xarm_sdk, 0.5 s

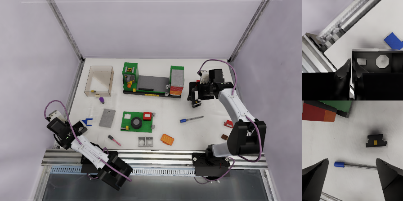R 321 -233 138, 47 33 -82, 25 -94 -24, 89. L 115 482 88, 44 60 -67, 75 -65 -9, 3. Camera -173 12 956, 50 1 -87, 2 -100 -1
right.set_servo_cartesian([320.9, -233.4, 138.2, -163.9, -31.5, 6.5])
right.set_gripper_position(850)
left.set_servo_cartesian([114.8, 481.8, 88.1, -172.3, -47.6, 43.4])
left.set_gripper_position(31)

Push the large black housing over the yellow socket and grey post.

right.set_servo_cartesian([320.9, -233.4, 138.3, -163.9, -31.6, 6.5])
left.set_servo_cartesian([166.5, 460.1, 128.3, -155.6, -51.5, 5.0])
left.set_gripper_position(0)
